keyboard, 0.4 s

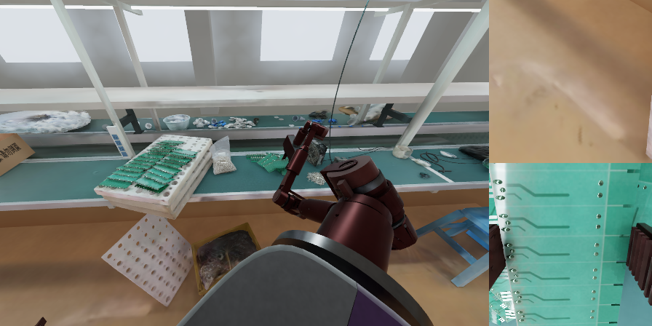R 254 574 801, -14 94 30, 17 32 -93, 59. L -732 762 86, -56 63 54, 68 -2 73, 92. Base. Head -46 34. Camera 646, 0 58 81, 100 0 0

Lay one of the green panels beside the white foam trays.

R> a71 r16 s26 k1 q14 l3 x11
